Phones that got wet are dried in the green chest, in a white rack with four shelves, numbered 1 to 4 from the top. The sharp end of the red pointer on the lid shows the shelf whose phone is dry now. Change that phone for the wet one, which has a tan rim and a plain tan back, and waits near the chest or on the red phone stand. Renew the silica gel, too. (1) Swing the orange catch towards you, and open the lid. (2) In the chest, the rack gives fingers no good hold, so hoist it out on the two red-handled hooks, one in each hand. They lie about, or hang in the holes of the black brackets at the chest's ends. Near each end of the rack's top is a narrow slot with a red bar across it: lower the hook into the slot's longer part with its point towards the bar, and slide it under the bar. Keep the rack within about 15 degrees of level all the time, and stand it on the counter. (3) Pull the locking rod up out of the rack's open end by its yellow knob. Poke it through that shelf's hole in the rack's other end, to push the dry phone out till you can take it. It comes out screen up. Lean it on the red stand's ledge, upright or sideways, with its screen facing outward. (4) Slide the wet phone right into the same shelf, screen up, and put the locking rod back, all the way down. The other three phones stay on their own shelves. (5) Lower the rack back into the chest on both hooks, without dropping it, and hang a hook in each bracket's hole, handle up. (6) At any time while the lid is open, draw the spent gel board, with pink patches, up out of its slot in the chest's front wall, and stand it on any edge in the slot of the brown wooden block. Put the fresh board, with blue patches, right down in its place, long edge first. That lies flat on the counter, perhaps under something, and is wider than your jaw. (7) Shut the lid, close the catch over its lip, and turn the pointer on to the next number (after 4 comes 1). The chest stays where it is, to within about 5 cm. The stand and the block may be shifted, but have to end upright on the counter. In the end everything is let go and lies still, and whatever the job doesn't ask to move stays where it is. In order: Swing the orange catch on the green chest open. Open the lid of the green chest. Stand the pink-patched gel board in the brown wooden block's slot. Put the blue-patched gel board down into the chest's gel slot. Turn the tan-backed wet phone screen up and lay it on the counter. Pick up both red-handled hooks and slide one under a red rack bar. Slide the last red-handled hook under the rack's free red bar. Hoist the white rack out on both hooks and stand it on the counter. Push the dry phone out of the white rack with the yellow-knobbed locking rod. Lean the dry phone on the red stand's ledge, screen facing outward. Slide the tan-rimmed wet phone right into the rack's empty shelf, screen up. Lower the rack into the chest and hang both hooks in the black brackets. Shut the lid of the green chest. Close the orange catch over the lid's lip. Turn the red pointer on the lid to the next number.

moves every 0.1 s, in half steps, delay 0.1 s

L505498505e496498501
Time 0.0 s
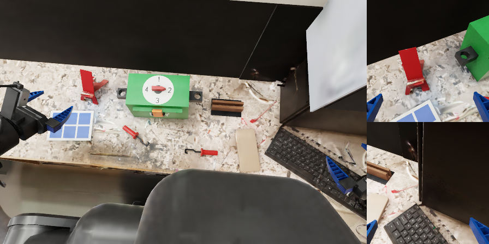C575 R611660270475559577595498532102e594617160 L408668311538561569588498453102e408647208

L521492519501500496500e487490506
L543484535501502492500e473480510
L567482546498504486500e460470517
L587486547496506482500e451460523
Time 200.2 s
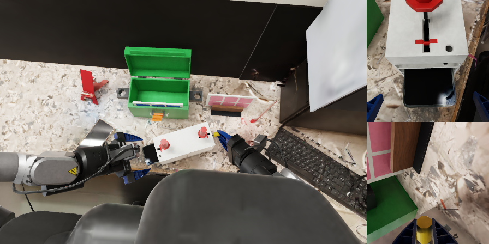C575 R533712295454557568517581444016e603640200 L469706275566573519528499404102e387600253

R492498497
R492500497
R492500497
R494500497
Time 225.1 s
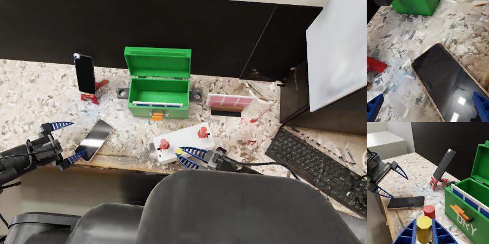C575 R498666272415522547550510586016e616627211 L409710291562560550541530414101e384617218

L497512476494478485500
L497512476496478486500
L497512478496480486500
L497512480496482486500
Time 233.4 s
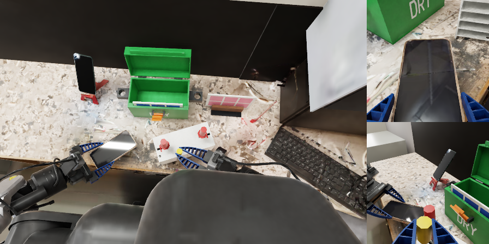C575 R498666272415522547550510586016e616627211 L435713278574546549556500417075e389625208

L517494494500510498490
L520492495502510500490
L523492493502512500490
L527492490500514498490
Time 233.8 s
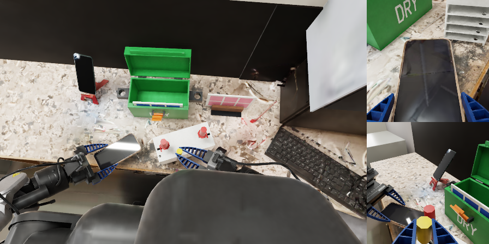C575 R498666272415522547550510586016e616627211 L439713276577546544550500413075e388625209

L525492491500512498490
L523492493502512500490
L521494493500510500490
L516494496500508500490
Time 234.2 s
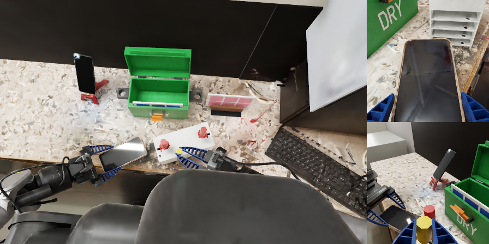C575 R498666272415522547550510586016e616627211 L444712274580546538543500410075e388625211

L513494494502508500490
L513494494502508500490
L515494494500508498490
L514494496500506498490
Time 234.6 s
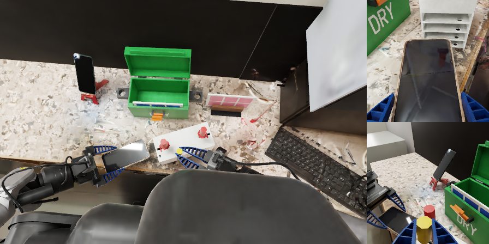C575 R498666272415522547550510586016e616627211 L446712273582546534538500408075e387624212

L512494496500506500490
L512494496
L510494499502506500490
L510496497502506498490
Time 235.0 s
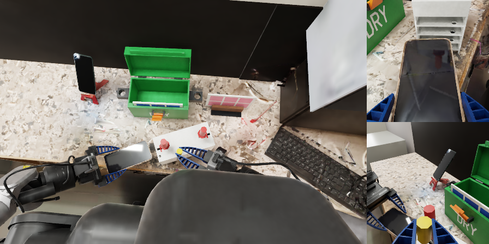C575 R498666272415522547550510586016e616627211 L448711272583546531535500406075e387624213

L510496497500506498490
L512496496
L512494496500506500490
L510494497
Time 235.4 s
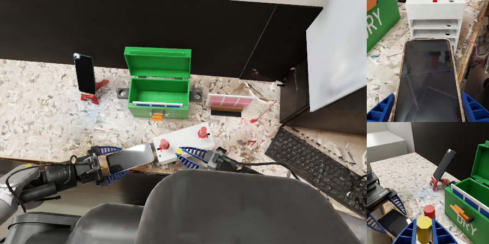C575 R498666272415522547550510586016e616627211 L450711271584546529533499405075e387624214

L510494497502506500490
L509496495
L510496497500506498490
L508496499
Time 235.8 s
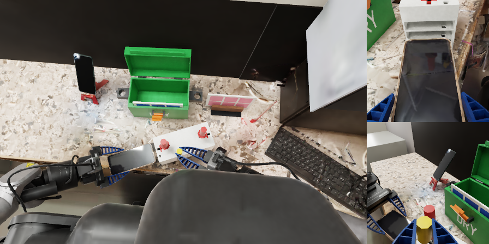C575 R498666272415522547550510586016e616627211 L451711270585546526530500405075e387624215

L504496501
hold
L502496500
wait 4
L502498500
L506498501
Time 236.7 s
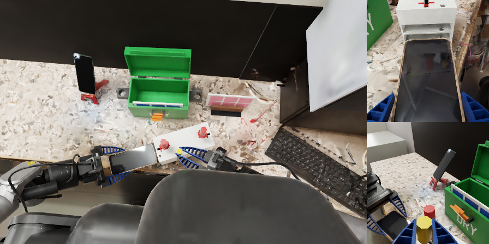C575 R498666272415522547550510586016e616627211 L452711270585546525528499404075e387624216

L506500503
L506500503
L508500503
L510500501
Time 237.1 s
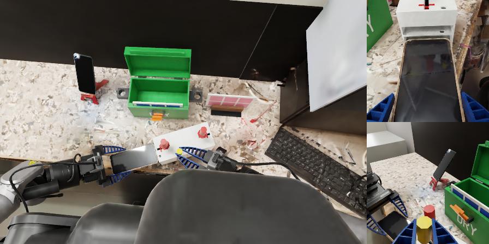C575 R498666272415522547550510586016e616627211 L453710271585546525528499404075e387624216

L508500503
L508500503
L510500503
L510500503
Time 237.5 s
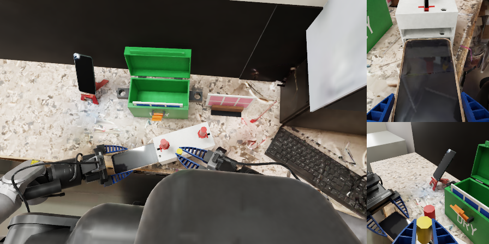C575 R498666272415522547550510586016e616627211 L455710271585546525528500404075e387625216

L510500503
L510500503
L510500503
L511500505
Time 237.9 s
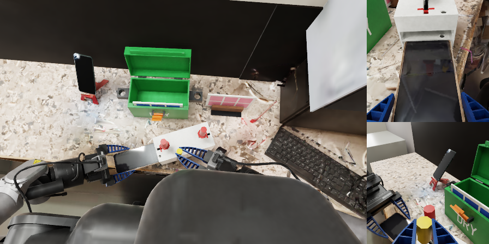C575 R498666272415522547550510586016e616627211 L456711271585546525528499404075e387625217

L513500504
L512500502
L510500503
L506500501
